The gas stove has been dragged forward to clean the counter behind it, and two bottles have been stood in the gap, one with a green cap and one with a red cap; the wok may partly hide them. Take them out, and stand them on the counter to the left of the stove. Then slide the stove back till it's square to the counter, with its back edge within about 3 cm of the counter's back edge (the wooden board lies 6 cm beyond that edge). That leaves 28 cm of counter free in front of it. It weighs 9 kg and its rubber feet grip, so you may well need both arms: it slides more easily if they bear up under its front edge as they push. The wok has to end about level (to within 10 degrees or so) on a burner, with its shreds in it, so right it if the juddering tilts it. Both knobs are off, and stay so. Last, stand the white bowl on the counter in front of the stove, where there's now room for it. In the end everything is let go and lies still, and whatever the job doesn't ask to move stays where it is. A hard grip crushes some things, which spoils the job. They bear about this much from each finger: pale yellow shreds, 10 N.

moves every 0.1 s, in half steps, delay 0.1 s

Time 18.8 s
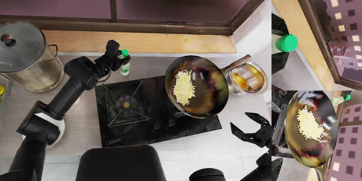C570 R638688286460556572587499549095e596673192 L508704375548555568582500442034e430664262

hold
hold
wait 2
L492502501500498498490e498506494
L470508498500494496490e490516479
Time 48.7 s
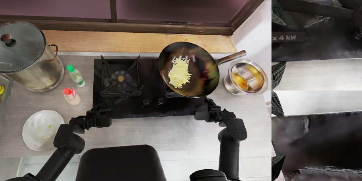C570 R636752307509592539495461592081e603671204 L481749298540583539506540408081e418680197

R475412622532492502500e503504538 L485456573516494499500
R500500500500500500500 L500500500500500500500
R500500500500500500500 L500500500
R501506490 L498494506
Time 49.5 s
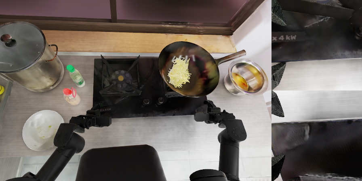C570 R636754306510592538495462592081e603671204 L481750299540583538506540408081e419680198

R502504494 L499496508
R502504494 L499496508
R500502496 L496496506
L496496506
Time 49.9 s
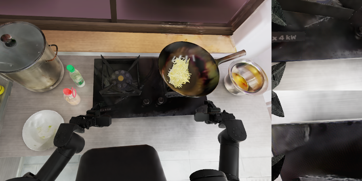C570 R636754305510592538495463593081e603671204 L481750299540583538506540408081e419680198

L499496508
L499496508
R498496502 L509498507
R495496508502500502500 L521498507
R493496513504498502500 L530498506
R493494517 L536498505
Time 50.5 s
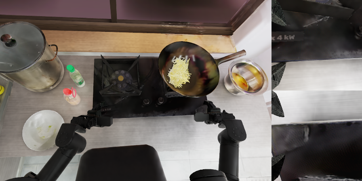C570 R636754306509592538495462592081e603671204 L484750299540583539506540409081e421681198

R493494515504498502500 L539502507504500500500
R493498515 L532504506
R495496520504500502500 L519496513
R496492530506500502500 L506492524502498498500
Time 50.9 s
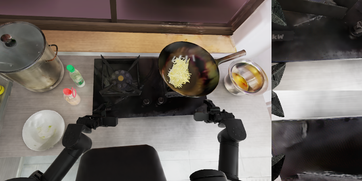C570 R635754308508591540494461592081e603671205 L489751300539583540506541409081e424682199

R498494530 L502490526
R500492528506498500500 L500482530508498499500
R501484536508498499500 L497474536510496499500
R499478536510498499500 L497472538512496499500
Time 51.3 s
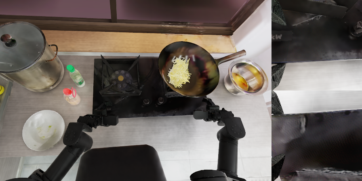C570 R635754310508591540494460591082e603672207 L489751301540583539506540408083e424683200

R499466544512498499500 L495464546514496499500
R498456554516498499500 L494456557516496499500
R498454556516498499500 L494458561516496499500
R496454560516498499500 L495458565516496499500
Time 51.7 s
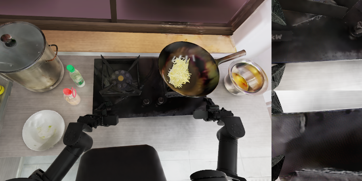C570 R635755311508591540494460591084e603672208 L489751301540583539506540408084e425683201

R497454564516498499500 L493454569518496499500
R495450567518498499500 L489448569518496499500e492500529
R495444569518498501500 L487444573518496499490e490500529
R493442571520498501500 L487442575520496501493
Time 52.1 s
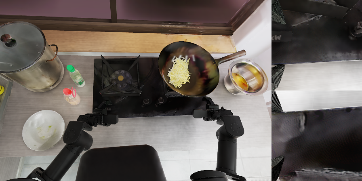C570 R635755311509591540494461592087e603672209 L489752302540583538506539408086e424683202

R495438573520498501500 L490444579520494501495
R496430586524498498500e504500524 L492434587524494498495e498502530
R494436581522498498500 L492438581522496498500
R492436579522496500500 L488428591524496498495e496500530
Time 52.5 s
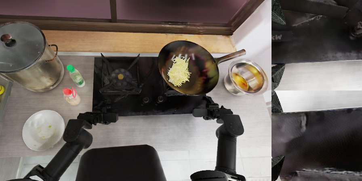C570 R635755312509591539495461592084e602672210 L489751303540584538505539408084e424683204

R489422595524496500500e504498526 L488434585522496498500
R492430583522498500500 L490432581522496498495
R491416597526498500500e504498526 L494426585524496496495e500500528
R490428585522498500500 L494434579520496497500
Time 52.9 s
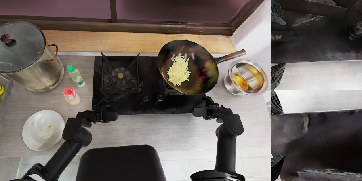C570 R635754313509592539495461592084e602672210 L488751305539584538505539408084e423683206

R487422595526496500500e506496526 L491422595524496496500e498500534
R488434585522496500500 L492434585522496498500
R485438577520496501500 L490440579522494498500
R486432585522496500500e504498524 L490436583522494498495e500500528
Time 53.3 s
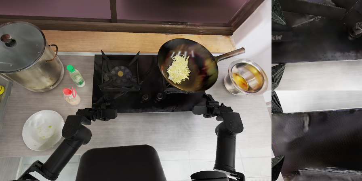C570 R635753315510591539496461592085e602672212 L487749308540583538505540408085e423683208

R488432583522496500500 L492440579520496499500
R486428585524494500500e504496522 L491446573518496499495
R492432581522496500500 L497436576520498497495e502500526
R492436583522496500500 L495444571518498497500
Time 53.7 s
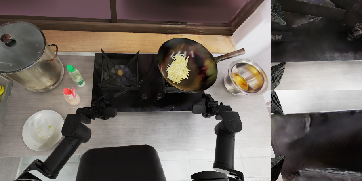C570 R634753316510592539496461592085e602673213 L487749310540583539505540408084e423683209

R490444579522498500500 L491446569518496499500
R487434597524496500500e502498534 L488436585522494498500e500500530
R486440585522496502500 L488442579520494499500
R487440577522496502500 L487446573520496499500
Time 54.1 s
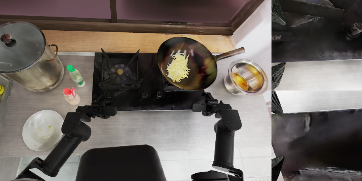C570 R634753319510591539496461592087e602673215 L487748312540583538505540408084e423683211

R489442573520496501490 L488440579520496499500e502500526
R486432589524496502500e504496528 L485444575518496499500
R488438583522498502500 L485446575518494499495
R487440577522496500500 L485448575518494499495
